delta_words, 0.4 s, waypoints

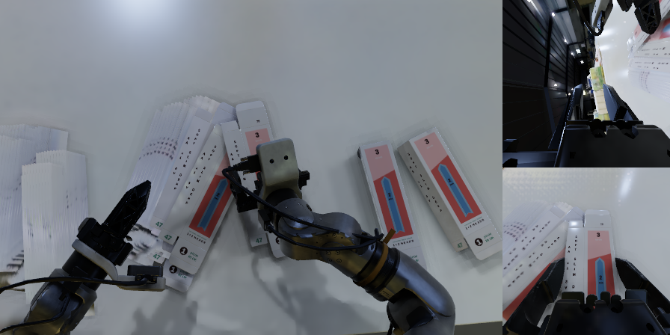R 8 897 232, -31 67 68, 95 17 26, 74. L -133 745 162, 55 3 83, -16 98 7, 28. Camera 916, 0 97 25, 100 0 0

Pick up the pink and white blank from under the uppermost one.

R right 7 up 39 away 12 tipaway 3 ccw 11 tipright 1 close 7 L right 8 up 1 away 5 close 1
